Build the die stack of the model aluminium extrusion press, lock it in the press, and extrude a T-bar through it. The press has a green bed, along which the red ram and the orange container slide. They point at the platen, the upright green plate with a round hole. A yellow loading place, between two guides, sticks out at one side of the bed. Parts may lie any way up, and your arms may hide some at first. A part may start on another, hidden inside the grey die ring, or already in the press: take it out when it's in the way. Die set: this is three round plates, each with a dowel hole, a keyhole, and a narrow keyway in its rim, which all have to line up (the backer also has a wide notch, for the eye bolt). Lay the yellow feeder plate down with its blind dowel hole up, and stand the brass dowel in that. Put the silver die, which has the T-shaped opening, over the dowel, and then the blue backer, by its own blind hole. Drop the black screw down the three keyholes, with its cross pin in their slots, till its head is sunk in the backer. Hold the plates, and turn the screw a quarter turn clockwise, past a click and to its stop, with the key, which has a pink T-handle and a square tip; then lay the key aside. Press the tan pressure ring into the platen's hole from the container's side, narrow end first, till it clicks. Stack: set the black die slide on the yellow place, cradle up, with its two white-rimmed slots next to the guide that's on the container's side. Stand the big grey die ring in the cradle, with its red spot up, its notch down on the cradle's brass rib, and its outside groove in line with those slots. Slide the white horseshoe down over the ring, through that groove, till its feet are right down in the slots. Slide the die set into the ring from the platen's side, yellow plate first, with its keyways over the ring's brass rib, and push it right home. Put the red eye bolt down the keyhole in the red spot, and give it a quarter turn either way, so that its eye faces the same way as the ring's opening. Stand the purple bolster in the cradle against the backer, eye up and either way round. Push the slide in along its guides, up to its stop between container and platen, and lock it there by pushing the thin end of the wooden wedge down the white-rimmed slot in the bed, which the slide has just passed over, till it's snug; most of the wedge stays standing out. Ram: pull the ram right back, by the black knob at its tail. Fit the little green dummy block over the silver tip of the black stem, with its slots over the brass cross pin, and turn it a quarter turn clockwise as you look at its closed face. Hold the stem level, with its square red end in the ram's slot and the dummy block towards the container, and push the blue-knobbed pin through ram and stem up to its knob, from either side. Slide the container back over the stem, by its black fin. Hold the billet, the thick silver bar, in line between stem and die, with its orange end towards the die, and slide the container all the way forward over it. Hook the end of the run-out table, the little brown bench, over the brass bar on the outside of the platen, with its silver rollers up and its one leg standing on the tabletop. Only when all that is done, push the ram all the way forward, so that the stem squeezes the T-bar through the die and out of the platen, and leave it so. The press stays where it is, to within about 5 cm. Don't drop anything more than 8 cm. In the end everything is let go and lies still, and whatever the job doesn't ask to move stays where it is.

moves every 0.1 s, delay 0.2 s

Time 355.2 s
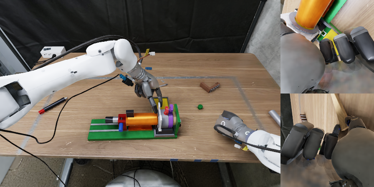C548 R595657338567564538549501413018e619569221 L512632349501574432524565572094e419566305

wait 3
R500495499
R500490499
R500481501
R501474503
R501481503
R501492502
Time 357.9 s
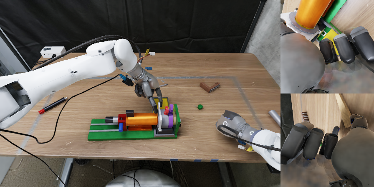C548 R593653335566565539551500414035e621565219 L512632349501574433524565572094e419566305

R500507500
R500504501
hold
hold
hold
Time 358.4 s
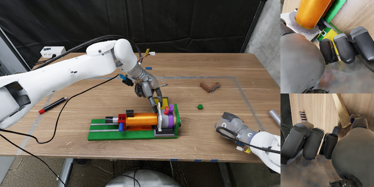C548 R593655335566565539551500414035e620566219 L512632349501574433524565572094e419566305

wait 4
R501501500
R501502500
R502502500
R501502500
hold
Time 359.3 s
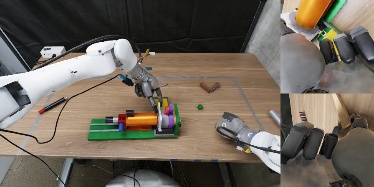C548 R594655336565565539551500414035e620567219 L512632349501574433524565572094e419566305

R500502500
R500502500
R500502500
R500502500
hold
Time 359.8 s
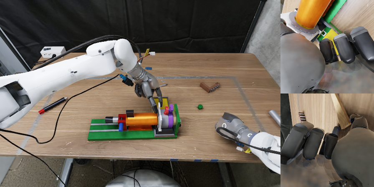C548 R594656335566565539551500414035e620567219 L512632349501574433524565572094e419566305

R500502500
hold
R500502500
R500502501
R500500500
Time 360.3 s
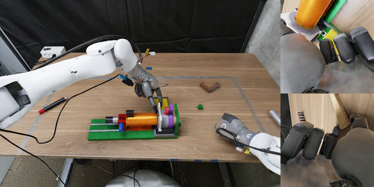C548 R594657335566565539551500414035e620568219 L512632349501574433524565572094e419566305

R500500500
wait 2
R500502500500500500493
R500503500500500500493
R500503499500500500490
R501504499500500500493
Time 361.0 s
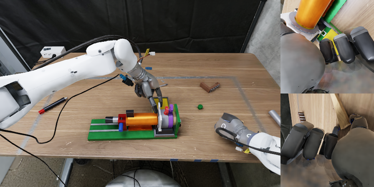C548 R594657336565565539551501414033e619568219 L512632349501574433524565572094e419566305

R500503499500500500493
R500503499500500500495
R500503499499500500493
R500503499499500500494
R501503498499500500494
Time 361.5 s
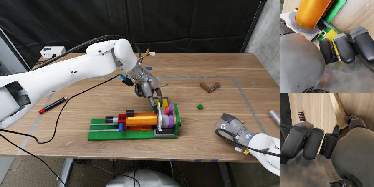C548 R594658336565565539551501414021e619569219 L512632349501574433524565572094e419566305

R501503498499500500504
R501503498
R501503498
R501503498
R501503498
R501503498
R501503498
R501503498
R501503498
R501499498
R501495498
R501484498
R500474500
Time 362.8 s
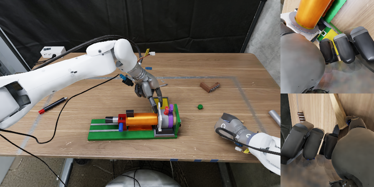C548 R594658336565565539551501414020e619568219 L512632349501574433524565572094e419566305

R500481502
R500493500
hold
hold
hold
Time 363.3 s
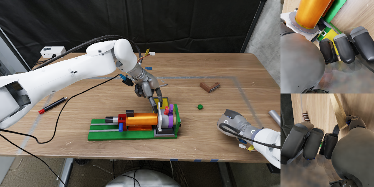C548 R594651336565565538550500414020e621565218 L512632349501574433524565572094e419566305

hold
hold
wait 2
R490492515498502506500 L502490514507507504500
R479484529496504512500 L504479527513514507500
R468471542496507518500 L509477539519519509500
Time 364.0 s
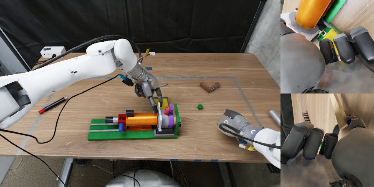C548 R593652336564567537550500413020e621565220 L512631350499575434525564572094e420565306

R461467545494509523500 L508484545521521510500
R453466543494509527500 L508493544521522511500
R450465542493510529500 L507499543521521511500
R447468536492511530500 L507507541520521510500
R446470533492512531500 L507513540519520510500
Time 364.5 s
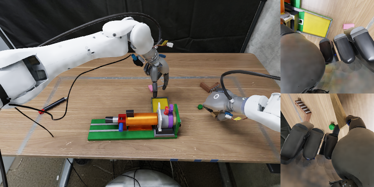C548 R574642350536592517536503407020e618573235 L515625370468590469543543580094e433554313

R444473527491512532500 L505520534516517510500
R444476522490512532500 L505525528514515509500
R443479516490512532500 L502517515508508505500
R442482511489512533500 L500507502501502502500
R445488502489511531500 L499501500
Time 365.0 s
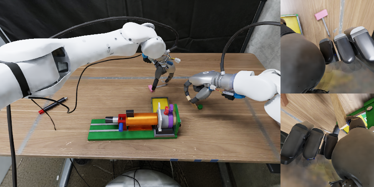C548 R548629361483599498514500401020e607586247 L518633388452587509562527574094e446550315

R449492495490510529500
R462501488493507521500
R475509485495504514500
R488517490497502507500
R495522495498501503500
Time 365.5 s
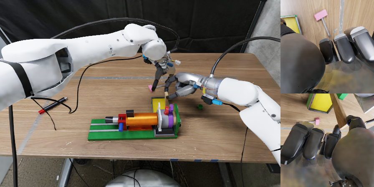C548 R525625361440580490501489401020e593598245 L518634388451587510562527573094e447550315

R498515498
R498507499e502499499
R498501500e503499500
hold
hold
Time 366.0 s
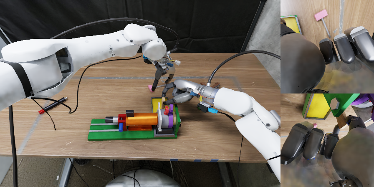C548 R523631359437577489500487401020e591599242 L518634388451586509562527573094e447550315

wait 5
R499501500501502499500
R498502499501503498500
R495502496500502499500
R495502497501503499500
R497501498
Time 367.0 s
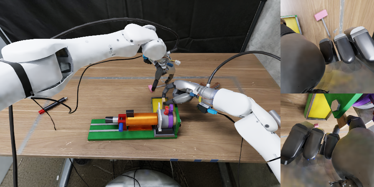C548 R523631359438578491498487401020e591599241 L518634388451586509562527573094e447550315

R497500498
hold
hold
hold
hold
hold
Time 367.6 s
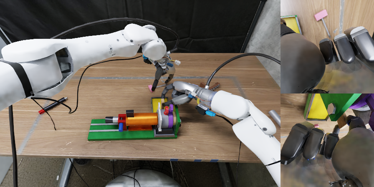C548 R522632358438579493495488401020e591600239 L518634388451586509562527573094e447550315

hold
R500501499
R500502499
R500503499
R500503499
R500503499
R500503499
R500503500
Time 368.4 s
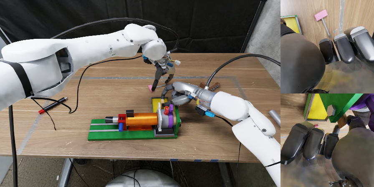C548 R522633358438578494495488401020e590600239 L518634388451586509562527573094e447550315

R500504500
R500504499
R500503499
R500502499
hold
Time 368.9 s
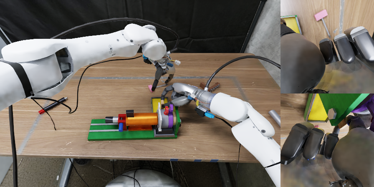C548 R522634358438578494495488401020e590600239 L518634388451586509562527573094e447550315

hold
hold
R500501500500500500516
R500501500500500500516
R500501500500500500508
hold
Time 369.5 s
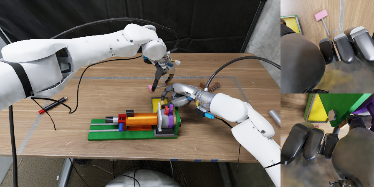C548 R522634358438578494495488401027e590600239 L518634388451586509562527573094e447550315

hold
hold
R500494500
R500488500
R500486500498499500500
R500487500496499500500
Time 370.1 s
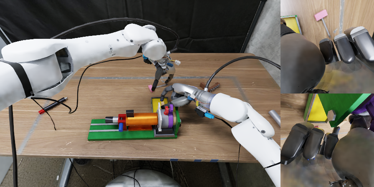C548 R522633357438578493495488401031e590600239 L518634388451586509562527573094e447550315

R500490501494499500487
R500493501493499500487
R500495501492498499486
R499495500492498499492
R500495501492498500487
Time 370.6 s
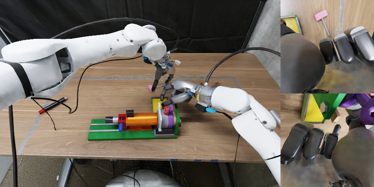C548 R521630356438577484497477403017e590600243 L518634388451586509562527573094e447550315

R500496500492498500491
R501497502496499499500
R501497502
R502499501
R502500500
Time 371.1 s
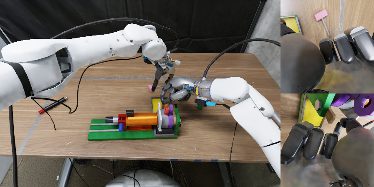C548 R520629356438574473500466406000e590599249 L518634388451586509562527573094e447550315

R502500500
R502500500
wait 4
R502503501
R503505501
R503506501
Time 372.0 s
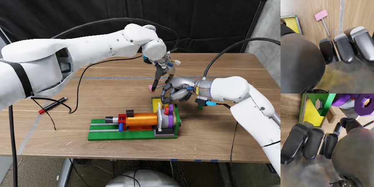C548 R520629356439574473500466406000e591598249 L518634388451586509562527573094e447550315

R502506500
R501506499
R501506498
R500505498
R500505499
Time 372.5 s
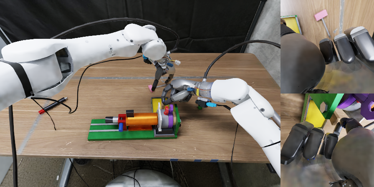C548 R521631356439574473500466406000e591598249 L518634388451586509562527573094e447550315

R500505499
R500505499
R500505498
R500505498
R500506498
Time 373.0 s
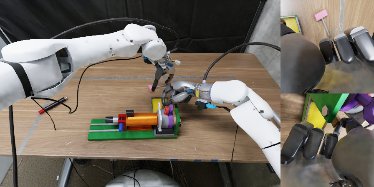C548 R521632356439574473500466406000e591599248 L518634388451586509562527573094e447550315

R500506498
R500505498
R500505498
R500505498
R500505498
R500505498
R500505498
R500505498
R500506496
R500506495
R500507494
R500507494
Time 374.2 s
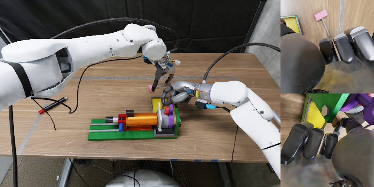C548 R521632356439575474500467406000e591599248 L518634388451586509562527573094e447550315

R501508494
R501509494
R501510494
R501511494
R501512494
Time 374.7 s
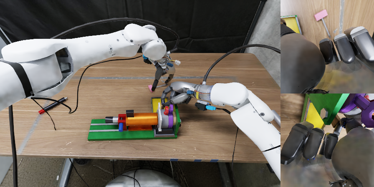C548 R521633355438574474500468405000e591599247 L518634388451586509562527573094e447550315

R502513494
R502515493497500500500
R502516493497501499500
R500500500500500500500
R500500500
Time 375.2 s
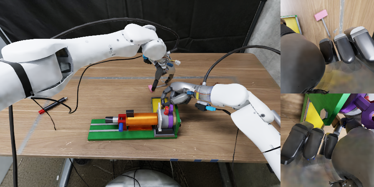C548 R521633355438574475501469405000e591599246 L518634388451586509562527573094e447550315

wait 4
R500501499
R500503498
R500505497
R500507496
R500508495
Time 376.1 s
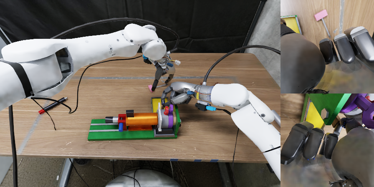C548 R521633355438575475501469405000e591599246 L518634388451586509562527573094e447550315

R500509494
R500509494
R500509493
R500509492
R501509492
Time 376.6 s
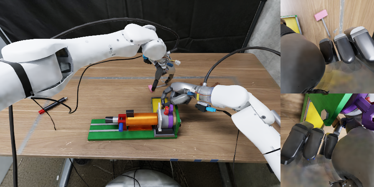C548 R521633355438574476501471404000e591599245 L518634388451586509562527573094e447550315

R501509493
R500510493
R500510493
R500510493
R500510493
R500510493
R500510493
R500509493
R500500500500500500500
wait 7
R501493502 L498492507503492494500
R502485504 L496484514506484488500
R509476508502498498514 L489484511508478484492
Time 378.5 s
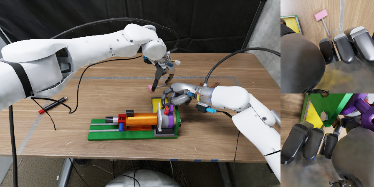C548 R521633354437574476501471404000e591599245 L519633389452587509561526575095e446551314

R515469511505497497506 L486487505508476482492
R533476516510492490508 L484491496509475479493
R545486517513487485507 L483493493510473478500
R557499521515485482512 L481497487510473477495
R560506522515485480510 L482499484510475477500
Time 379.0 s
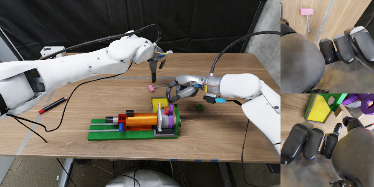C548 R529625357447581476508476403008e596595250 L514623395477597510529496596085e428562309

R559514521515486481512 L479501480510475477495
R555518519515485482509 L477501478511474475500
R551524517512486483512 L474503473510477475493
R547525516511487485509 L471505468509480476495
R537525514510490488508 L465506462506487479491
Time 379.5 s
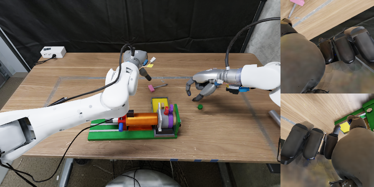C548 R556634364482598489530494405027e606583259 L503618390511595530477473593074e419583291

R530525512508492491505 L460509456503493481492
R515513506504495496500 L453510452498504487491e451509418
R505500504 L451512449494512492494e435483424
R500493504 L449511450491517498491
R500495502 L452510451490521503493
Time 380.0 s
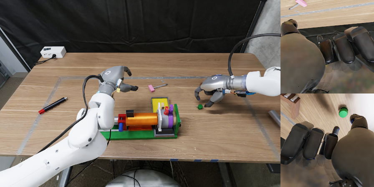C548 R571646368500600499542499409036e607579265 L487618371538585537460479589057e406595259

R500496501 L458510456491520505494
R500496502 L463514458491518506500
R499496501 L470519461492514505500
R499497501 L474521464493511505500
L485515477495506504500e496489486
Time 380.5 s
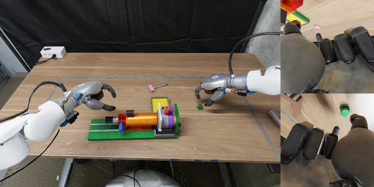C548 R571645369500600499543500410036e607578266 L469623349546589508493495600044e379570241

L493508491498501502500e501504489
hold
hold
hold
hold
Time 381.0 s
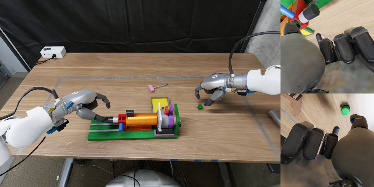C548 R571645369500600500543500410036e607578266 L464627342543590500500500600044e376563237

L500510500
L501518501
L502518500
L502513501e508518496
L502511501e508517495
L502510501
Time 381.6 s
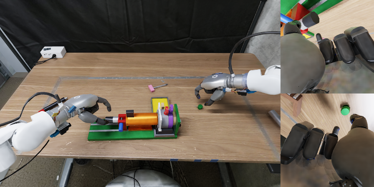C548 R571645369500600500543500410036e607578266 L464633342542591500500500600044e377567237

L501508501
L501505501
L501505501
L501506501
L501507501
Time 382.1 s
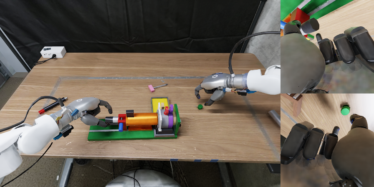C548 R571645369500600500543500410036e607578266 L465637342543590500499500600044e379571236

L501506500
L500503500500500500472
L500501500500500500472
L500500501500500501493
L500500501500500501494
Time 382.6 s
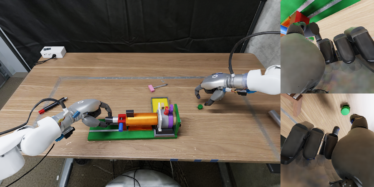C548 R571645369500600500543500410036e607578266 L465639342543590500499500600025e380573236

L500500501500500500494
L500500501500500500504
L500500500
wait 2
L496499500
L492499500
L488499499
